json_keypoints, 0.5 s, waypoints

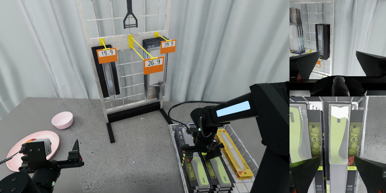R 272 -233 118, -3 0 -100, -1 100 0, 67. L 248 254 299, 99 -1 -10, 0 100 -6, 86. Camera -57 3 709, 80 -4 -60, -6 -100 -1
{"right": {"points": [274.8, -232.7, 237.5, 272.1, -276.4, 117.6, 271.4, -189.4, 117.5]}, "left": {"points": [128.6, 254.7, 311.2, 248.1, 306.8, 296.2, 247.8, 200.9, 302.1]}}

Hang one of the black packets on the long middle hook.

{"right": {"points": [274.0, -231.4, 220.1, 271.8, -275.8, 100.4, 272.4, -188.3, 99.8]}, "left": {"points": [128.6, 254.8, 311.2, 248.1, 306.8, 296.3, 247.8, 200.9, 302.1]}}
